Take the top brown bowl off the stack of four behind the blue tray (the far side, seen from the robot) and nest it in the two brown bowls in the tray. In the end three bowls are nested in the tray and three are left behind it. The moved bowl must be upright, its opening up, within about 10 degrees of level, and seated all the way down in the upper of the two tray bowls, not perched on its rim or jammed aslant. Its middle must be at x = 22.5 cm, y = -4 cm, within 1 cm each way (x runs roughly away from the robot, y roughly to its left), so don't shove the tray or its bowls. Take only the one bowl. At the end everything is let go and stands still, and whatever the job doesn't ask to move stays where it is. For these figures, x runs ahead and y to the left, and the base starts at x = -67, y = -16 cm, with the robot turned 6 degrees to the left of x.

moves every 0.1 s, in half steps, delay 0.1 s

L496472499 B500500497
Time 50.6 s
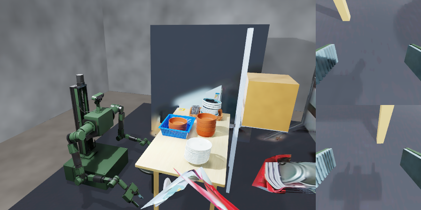C521 R460855598570568478467503406086e330821636 L513870792571567477468501405086e383823840 E500510

R500500506 L495444497499502498500
R501500508 L492418496499506496500
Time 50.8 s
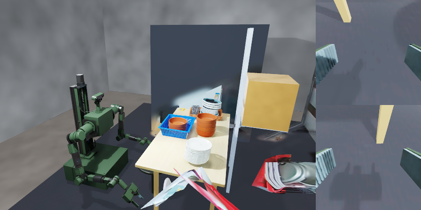C521 R460855598570568478467503406086e330821636 L512865792571566477468501405086e383823840 E500510

R500500506 L488402496497506499500
R501500502 L488398496497504499500
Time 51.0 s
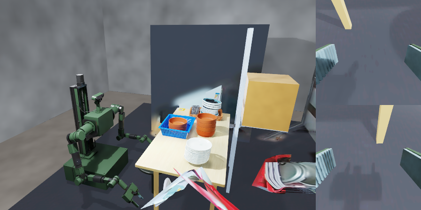C521 R460855598570568478467503406086e330821636 L511856791571566475466501406086e384823843 E500510

L491396497499504496500
L491396497499506496500
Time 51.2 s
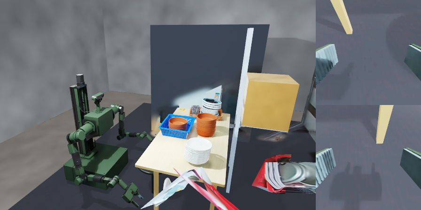C521 R460855598570568478467503406086e330821636 L510845791571565473465500406086e386822845 E500510

L489398497497506497500
L490394495
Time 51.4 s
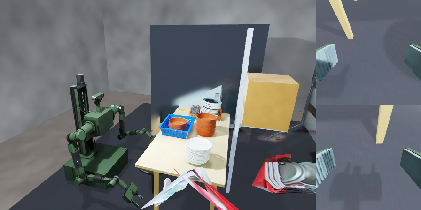C521 R460855598570568478467503406086e330821636 L508834791571565472463500407086e389822846 E500510

L490394495499504498500
L491396497499506496500
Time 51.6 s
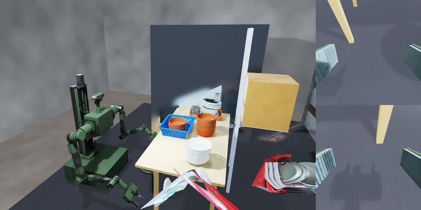C521 R460855598570568478467503406086e330821636 L507822791571564470461500408086e394821846 E500510

L491394497499506496500
L490394495499506498500
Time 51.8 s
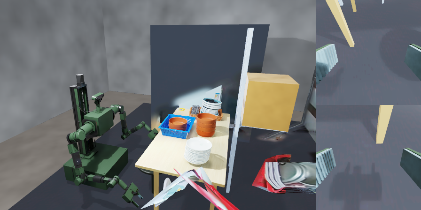C521 R460855598570568478467503406086e330821636 L506814791571564469460500408086e398820846 E500510

L492392494497504497500
L491392497
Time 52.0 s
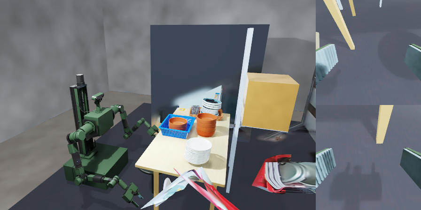C521 R460855598570568478467503406086e330821636 L504803791570564468458500409086e406818845 E500510

L491392497
L492392494
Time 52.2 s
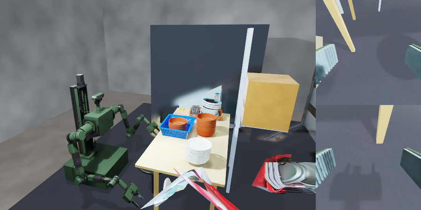C521 R460855598570568478467503406086e330821636 L503789790570563467457500410086e418813842 E500510

L492390494
L491390497
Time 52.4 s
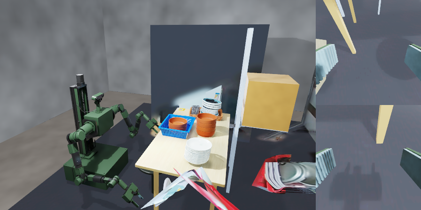C521 R460855598570568478467503406086e330821636 L501778790570563467458500409086e429808839 E500510

L492390496
L492390494
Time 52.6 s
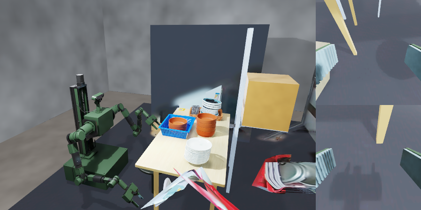C521 R460855598570568478467503406086e330821636 L501769791570563467458500409086e437802836 E500510

L490390495
L490390495e587390490
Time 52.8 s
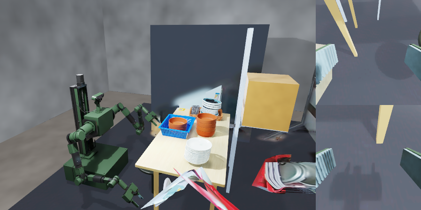C521 R460855598570568478467503406086e330821636 L499755790570563467458500409086e449790830 E500510

L490390495e586372543
L489392499
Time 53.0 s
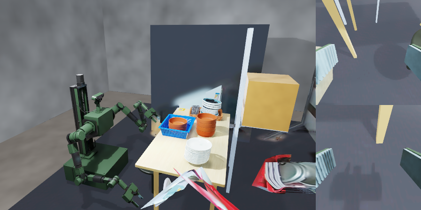C521 R459855598570568477467503406086e330821636 L497744789570563466457499410086e459778830 E500510

L490390501
L491404499e543374553
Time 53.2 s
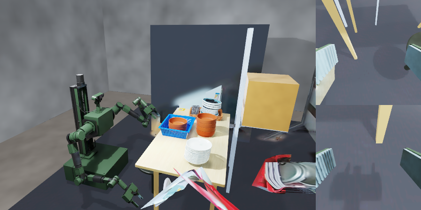C521 R459855598570568477466503406086e330821636 L496732789570563466457499410086e466763836 E500510

L494418500e528394539
L496454499
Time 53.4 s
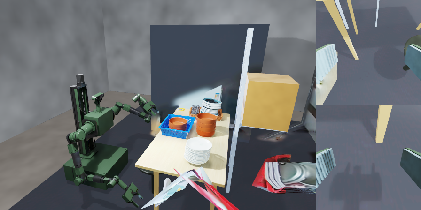C521 R459855598570568477466503406086e330821636 L495723789570563467457500410086e471751841 E500510

L499486498
hold
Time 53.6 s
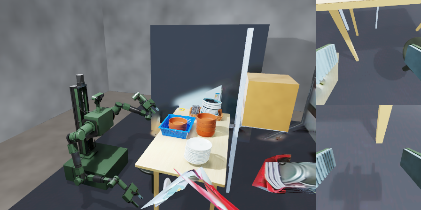C521 R459855598570568477466503406086e330821636 L495719789571562467457500410086e472746842 E500510

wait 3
R478466509 L495464497502494506500
R453430518 L491428497503488514500
